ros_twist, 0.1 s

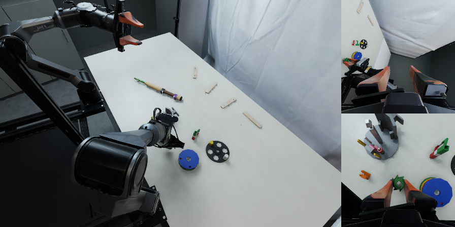R 181 -132 54, 24 24 -94, 62 -78 -4, 24. L 222 104 402, 50 -86 -8, 24 4 97, 46. Camera 14 -423 688, 33 51 -79, 84 -54 1

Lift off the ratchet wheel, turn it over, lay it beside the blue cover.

right_twist: {linear: {x: -0.008, y: -0.003, z: -0.033}, angular: {x: -0.06, y: -0.01, z: 0.07}}
right_gripper: {position: 0.000}
left_twist: {linear: {x: 0.000, y: 0.000, z: 0.000}, angular: {x: 0.00, y: 0.00, z: 0.00}}
left_gripper: {position: 0.047}
